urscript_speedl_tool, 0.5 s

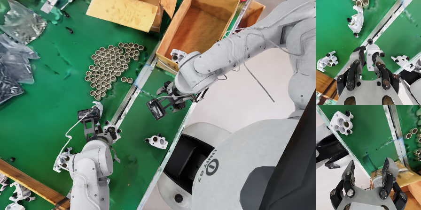R 39 769 168, -30 94 -15, -55 -5 84, 84. L -203 790 56, -10 89 44, 97 0 23, 16. Camera 926, 0 98 20, 100 0 0

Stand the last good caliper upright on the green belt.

speedl(in_tool([0.079, -0.099, 0.064, 0.08, -0.02, -0.55]), a=5) # right
rq_move(56) # right
speedl(in_tool([-0.003, -0.138, 0.020, 0.05, -0.01, -0.09]), a=5) # left
rq_move(255) # left
